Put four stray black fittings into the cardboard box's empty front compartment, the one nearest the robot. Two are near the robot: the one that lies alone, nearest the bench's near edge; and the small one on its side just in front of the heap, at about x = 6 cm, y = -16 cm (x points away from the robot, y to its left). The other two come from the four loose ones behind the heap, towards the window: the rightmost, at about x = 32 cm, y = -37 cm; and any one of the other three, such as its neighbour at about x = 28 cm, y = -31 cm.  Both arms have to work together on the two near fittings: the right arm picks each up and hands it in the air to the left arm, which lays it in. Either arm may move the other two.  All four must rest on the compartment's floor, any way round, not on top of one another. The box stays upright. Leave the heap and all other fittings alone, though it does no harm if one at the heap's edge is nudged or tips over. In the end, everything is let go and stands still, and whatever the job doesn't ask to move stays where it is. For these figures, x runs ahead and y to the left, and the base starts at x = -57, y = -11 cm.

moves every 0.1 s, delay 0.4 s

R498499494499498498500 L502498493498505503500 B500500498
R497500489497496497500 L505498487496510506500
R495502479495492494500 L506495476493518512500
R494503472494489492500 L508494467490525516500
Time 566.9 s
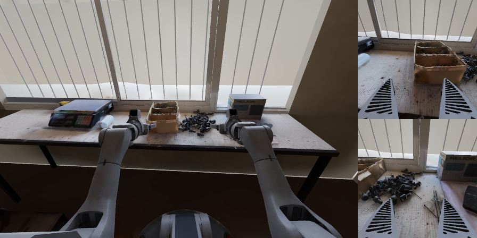C528 R564613441500541591600496502119e554591284 L449609439499543590600498502119e438590282 E500530

R495504465492486490500 L503492463489527519500
R494504461490485489500 L500490462489528521500
R494504459490485488500 L499488464490528521500
R494502459491484488500 L496486467490527521500
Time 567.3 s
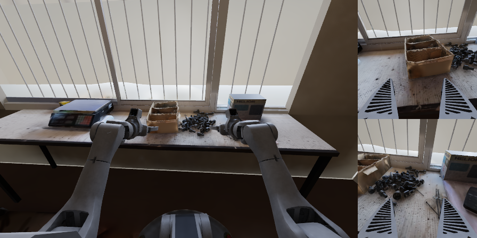C528 R562613436495545589599491511119e559592283 L455609431513551585598508481119e427586283 E500530

R494501460491484488500 L497485469490528520500
R496500461491485488500 L498479473491528519500
R495500462491485488500 L499478475492528519500
R500500463491486486500 L501475478493528519500
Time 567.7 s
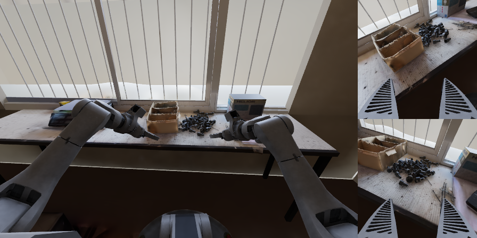C528 R558615420484558580592480534119e576592281 L461609413530570565576524439119e403564289 E500530

R501499457489484485500e570433519 L505476480497529515495e501447514
R506498453489482483500e560430518 L508476483502531510495e496459503
R510494460491483484482e544436516 L507480483507533505486
R506489471494485487482 L509487481510535501489
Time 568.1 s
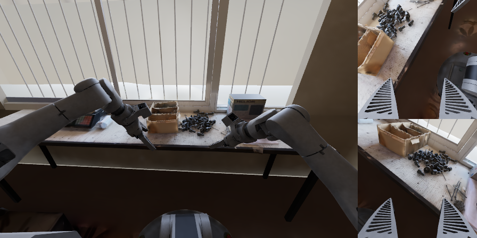C528 R552617405475569568579474556119e597583283 L464609396530588536535525410119e395537297 E500530

R497490471494485489477 L509495476510536499484
R495492470494485489486 L509498475509536499489e489490484
R494490472494485489478 L508498477510535499484e494489492
R492489473494484489486 L508490482511535499490
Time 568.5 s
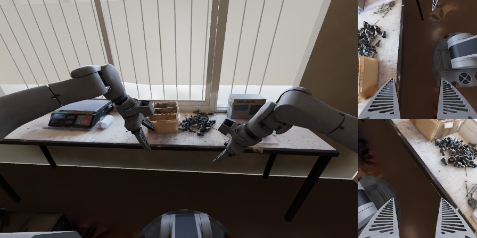C528 R550621385475584548556472578103e616561290 L467602388532591526488531406105e393523298 E500530

R491488475495484490478 L509493480510536499484
R489490475495484490486 L510496479510536499489
R488494472494484490479 L511497479510536499484
R487494473494483490487 L511497480510536499490e518490523
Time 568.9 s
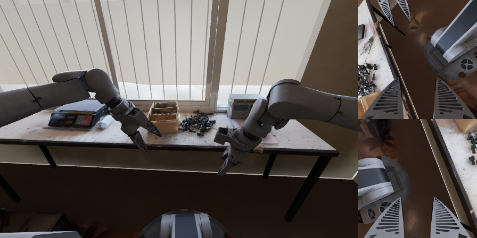C528 R548624368481593530533477592072e619545296 L470601378545588518445543429082e389521293 E500530

R489496478495486492485 L511497482510533499487e521486525
R490498481496489493492 L511488489511530499492
R494499487498492495493e487479514 L508493492507521499494
R496497493499495497500 L505498494503512500500
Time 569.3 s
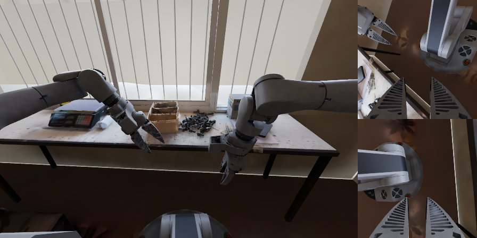C528 R545624353490598515508486599041e616532305 L474600370552585504419551471059e393521298 E500530

R496495501 L502500498501505500500e506491505
R498498500 Le503492502
L500496503
hold
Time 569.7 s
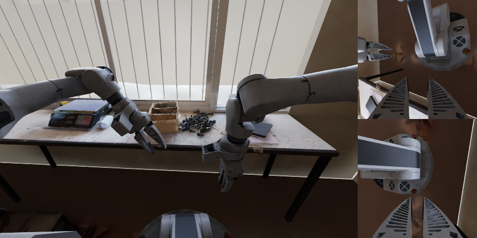C528 R542625345497600508493492599027e610525312 L477598366553585495416553507047e400518306 E500530

hold
B505500500
B510500500
B515500500
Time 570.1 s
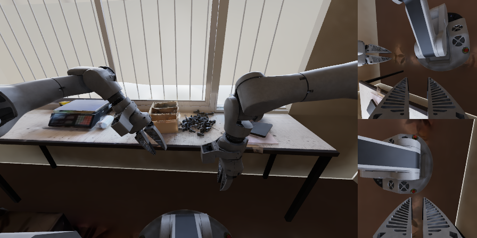C528 R542624345497600509492491599026e609524313 L478598365553585494416553509047e401516307 E500530

B519500500
B521500500
B522500500
B522500500
B522500500
B522500500
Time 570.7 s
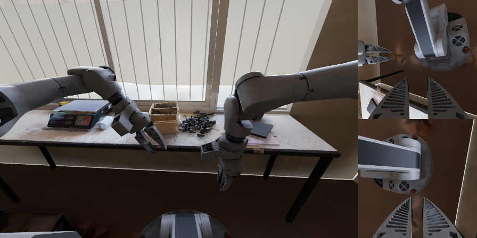C528 R542624346497600509492491599026e609524313 L478598366553585494416553509047e401516308 E500530

B522500500
B522500500
B522500500
B521500500
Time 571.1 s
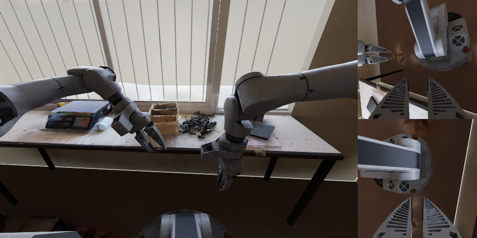C529 R541626346497600509493491599026e608526313 L477601367553585494416553510047e400518309 E500530

B521500500
B521500500
B522500500
B522500500
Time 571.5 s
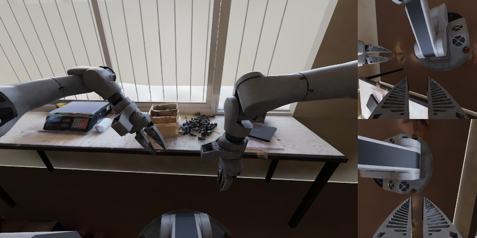C528 R541624343497600509492491599026e608524310 L477598364553585494416553510047e400516306 E500530

B522500500
B522500500
B522500500
B522500500
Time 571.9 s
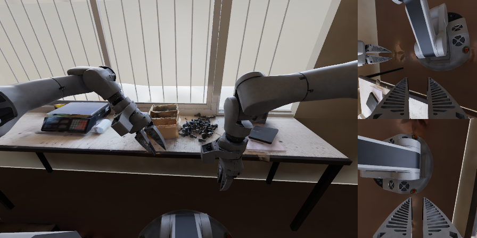C528 R541626346497600509492491599026e609525314 L477600367553585494416553509047e401518308 E500530

B522500500
B522500500
B522500500
B522500500
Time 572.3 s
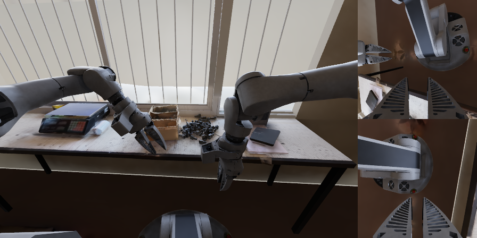C528 R542626348497600508491491599026e610526316 L478600368553585494416553509047e402518308 E500530

B522500500
B522500500
B522500500
B522500500
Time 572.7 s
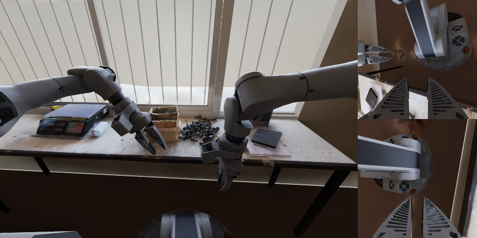C528 R543627347497600509492491599026e610527314 L479602367553585494416553510047e402520309 E500530

B522500500
B522500500
B522500500
B522500500
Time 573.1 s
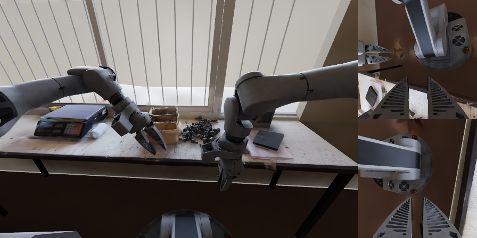C527 R540623348497600508491491599026e608523316 L476598368553585494416553509047e400516309 E500530

B522500500
B522500500
B522499500
B522499500
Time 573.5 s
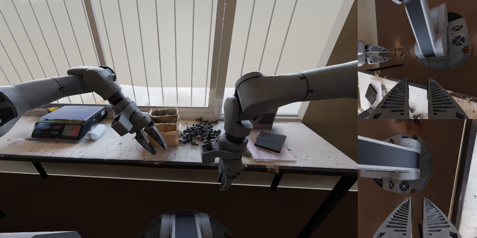C528 R541625347497600509492491599026e609525314 L477599367553585494416553509047e401517308 E500530

B522499500
B522499500
B522499500
B521499500
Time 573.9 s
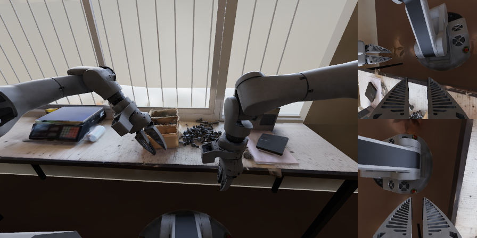C528 R544627344497600509492491599026e611526311 L480601365553585494416553510047e403519306 E500530

B521499500
B521499500
B522499500
B522499500
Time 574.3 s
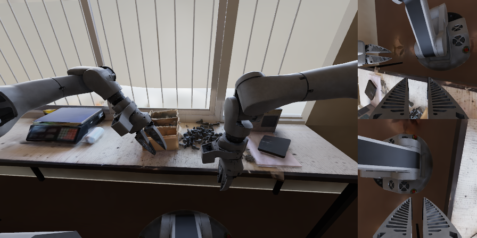C528 R541628344497600509492491599026e609527311 L477602364553585494416553509047e401520306 E500530

B522499500
B522499500
B522499500
B522499500
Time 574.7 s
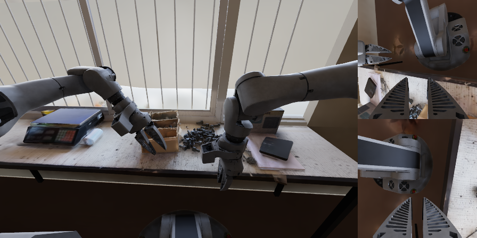C528 R539624342497600509492491599026e606524309 L475598363553585494416553510047e398516304 E500530

B522499500
B522499500
B522499500
B522499500
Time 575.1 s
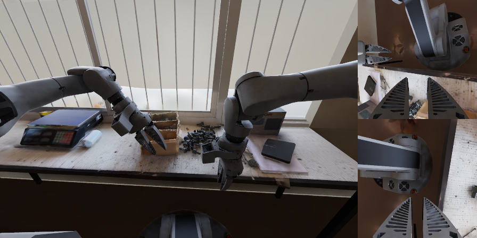C528 R542628343497600508491491599026e610527310 L478602363553585494416553509047e402520304 E500530

B522499500
B522499500
B522499500
B522499500
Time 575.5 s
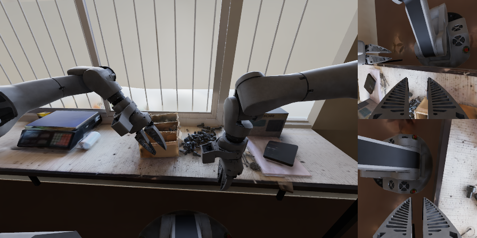C528 R541626346498600509493491599026e609526313 L478600368553585493416553511047e400518310 E500530

B522499500
B522499500
B522499500
B522499500
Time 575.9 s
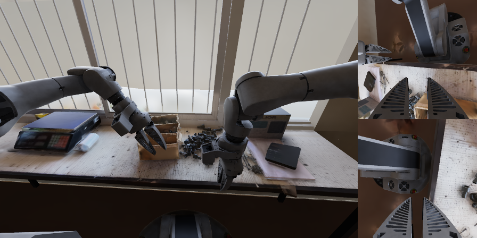C528 R540627346497600509492491599026e608526313 L476601367553585494416553510047e399519308 E500530

B522499500
B522499500
B522499500
B522499500
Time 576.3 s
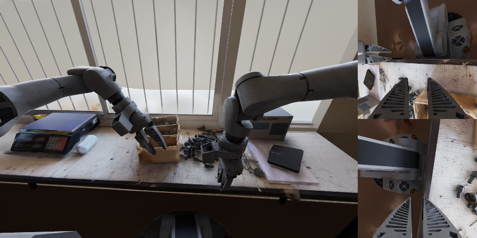C528 R539628345497600509492491599026e606527312 L475602366553585494416553510047e398520308 E500530

B522499500
B521499500
B521499500
B521499500
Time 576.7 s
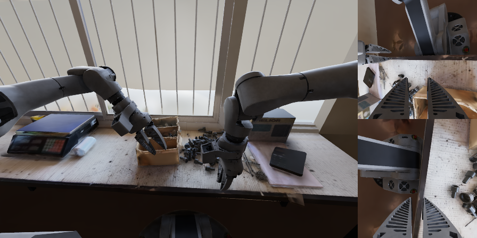C528 R541624347497600508492491599026e609524314 L477599368553585494416553510047e401517310 E500530

B522499500
B522499500
B522499500
B522499500
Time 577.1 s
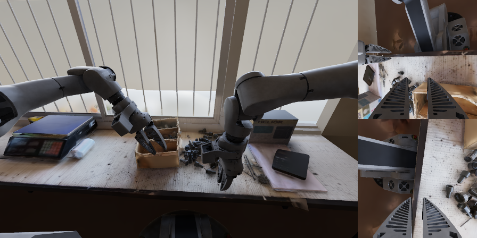C528 R542625346497600508492491599026e610524313 L478599367553585494416553510047e401517309 E500530

B522499500
B522499500
B522499500
B522499500
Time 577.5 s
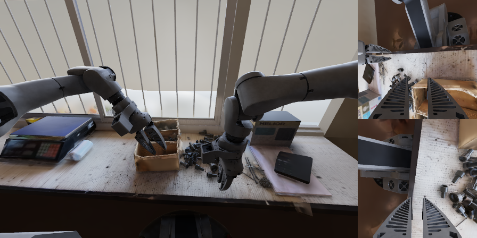C528 R541625346497600508492491599026e609525313 L477600366553585494416553509047e400518308 E500530

B522499500
B522499500
B522499500
B522499500
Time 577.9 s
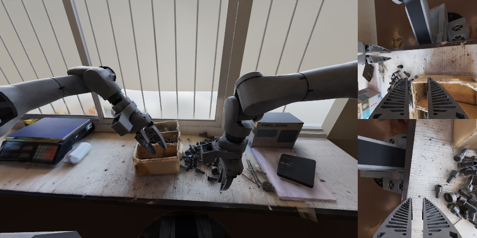C528 R539624349497600508492491599026e607523317 L475598370553585494416553509047e399516311 E500530

B522499500
B522499500
B522499500
B522499500
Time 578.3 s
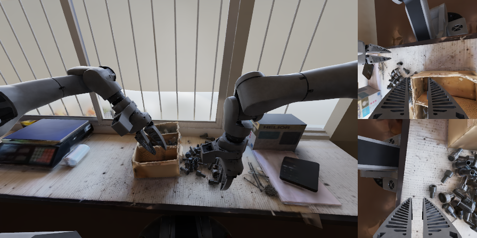C528 R541626347497600508491491599026e608526315 L477601367553585494416553509047e400519308 E500530

B522499500
B517499500
B512499500
B507499500
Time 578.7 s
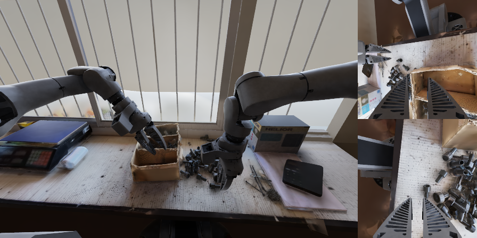C528 R543627350497600508491491599026e611527317 L479601369553585494416553509047e403519310 E500530

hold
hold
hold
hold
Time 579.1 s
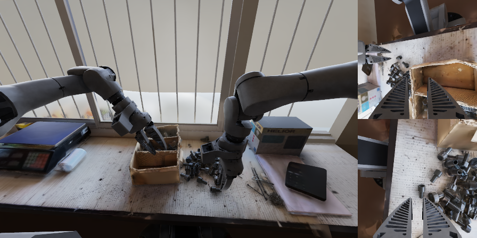C528 R540630348497600508492491599026e607529316 L476604369553585494416553510047e399522310 E500530

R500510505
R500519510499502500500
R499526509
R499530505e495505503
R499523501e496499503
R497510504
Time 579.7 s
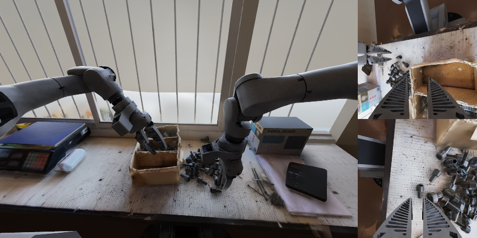C528 R540632350498600508493492599026e607530316 L476604369553585494416553510047e399522310 E500530

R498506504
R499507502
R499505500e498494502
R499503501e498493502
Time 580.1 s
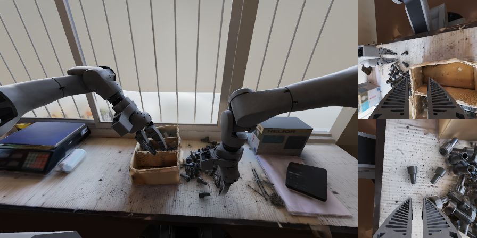C528 R540641351498600507494493600026e605532317 L476604369553585494416553510047e399522310 E500530

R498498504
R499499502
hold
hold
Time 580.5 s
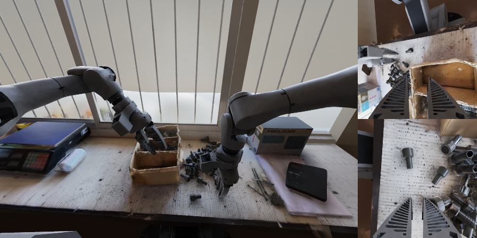C528 R540644351498600507494493600026e605532317 L476604369553585494416553510047e399522310 E500530

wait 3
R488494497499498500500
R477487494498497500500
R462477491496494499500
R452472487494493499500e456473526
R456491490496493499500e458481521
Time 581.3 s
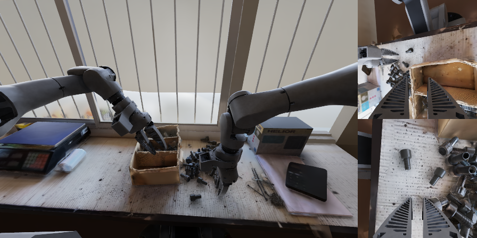C528 R539643352498600507493493600026e603530318 L476604369553585494416553510047e399522310 E500530

R465510496498494500500
R482519496499497500500
R494520496
R500516498e493497502
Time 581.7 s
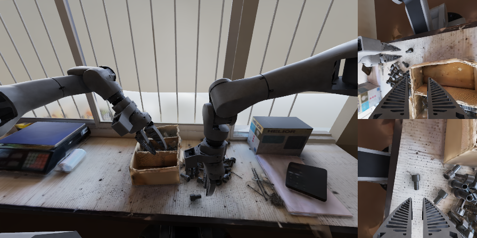C528 R524636347498600500486499599026e593526325 L476604369553585494416553510047e399522310 E500530

R500512499e493491502
R497502504
R498500502
hold
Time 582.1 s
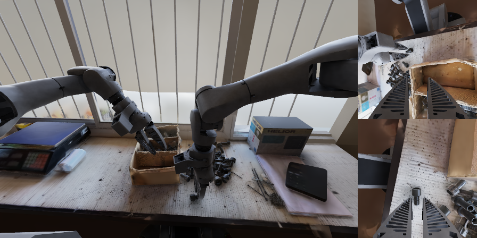C528 R518642345498600499483501598026e585526328 L476604369553585494416553510047e399522310 E500530

hold
R500500500500500500474
R500500500500500500474
R500500500500500500488
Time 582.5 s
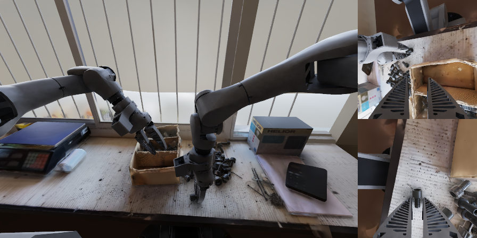C528 R517644345498600499482500598026e584524328 L476604369553585494416553510047e399522310 E500530

R500500500500500500488
R500500500500500500488
R500488500
R500476500
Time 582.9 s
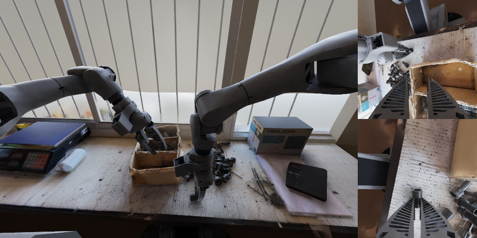C528 R517644345498600499482500598013e584524328 L476604369553585494416553510047e399522310 E500530

R499460505502494502490
R499450510504487504490e517453488
R495448520508478507490e527452480
R491448526511472510490
R485459528511471511490
R479469531510471511490
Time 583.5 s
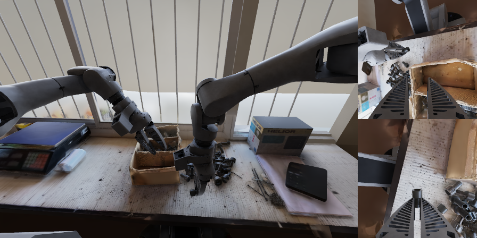C528 R517633346496600499476500597013e587517327 L476604369553585494416553510047e399522310 E500530

R474481534510470510490
R472489538510471510490
R468496534509471510490
R466500529508471510490e494531511
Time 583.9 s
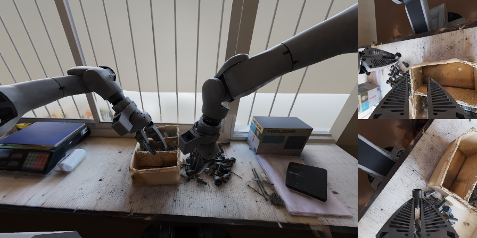C528 R511616357481598509442481580013e598504319 L476604369553585494416553510047e399522310 E500530

R460501521508471510490e487532515
R459505514508472509490
R466505505506478506490
R475504499503485504490
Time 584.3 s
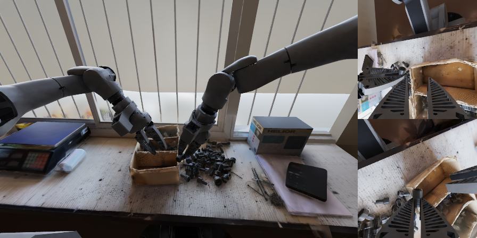C528 R498611372462592512419461545013e601508318 L476604369553585494416553510047e399522310 E500530

R487503498501493502490
R496503498
hold
hold
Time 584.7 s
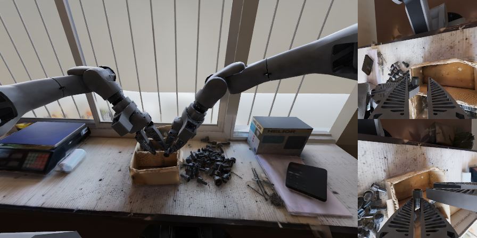C528 R483610378449586506415449511013e594517324 L476604369553585494416553510047e399522310 E500530

hold
hold
hold
L504509500
L509518501
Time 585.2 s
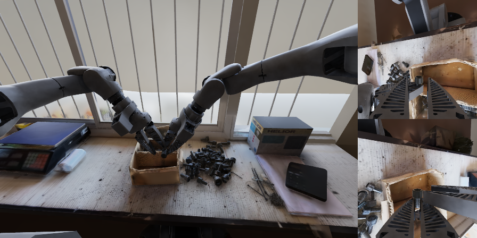C528 R481611378448585504415448508013e592519325 L476604369553585494416553510047e399522310 E500530

L511521498
L510519497e502504502
L506511498500500500460e501498500
L503501501501500500460
L501498501501500500474
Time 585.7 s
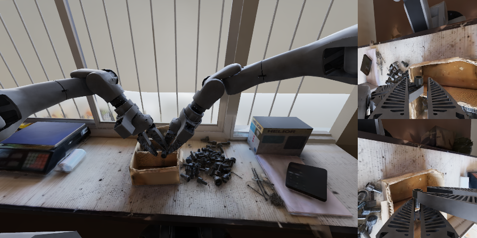C528 R481611378448585504415448507013e592519325 L478608370553585495416553510047e400524311 E500530

L501498500500500500478
L501499500500500500478
L501499500500499499478
R500500500500500500517
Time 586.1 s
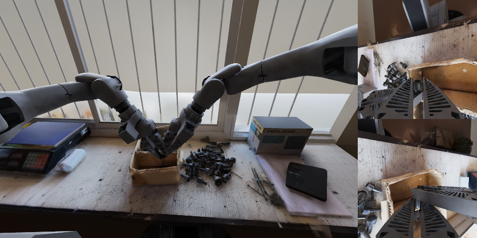C528 R481611378448585504415448507013e592519325 L480612369552585494416553510022e401525311 E500530

R500500500500500500517
R500500500500500500515
hold
hold
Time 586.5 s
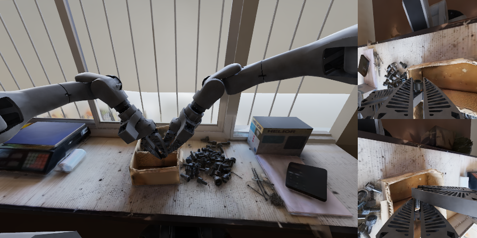C528 R481611378448585504415448507013e592519325 L479612369552585495416553510022e400525311 E500530

hold
hold
R508489501
R515479501
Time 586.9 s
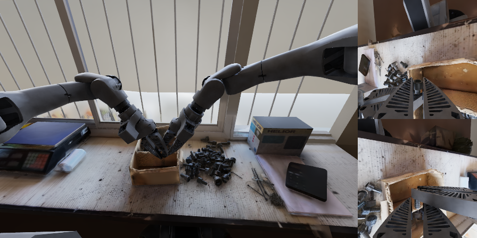C528 R480611378448585504415448507028e593518325 L480611369553585495416553510022e400525311 E500530

R525480503497513498500 L503510499500498505490
R530487502493526497500 L507519498501495511490
R535493502491532495500 L509532496501492515490
R535495501491533495500 L511540496502491516490
R534500498491534495500e513493489 L508547496501495510490e510505508
R533503494491534495500e508496493 L507548496500499503490e510510508
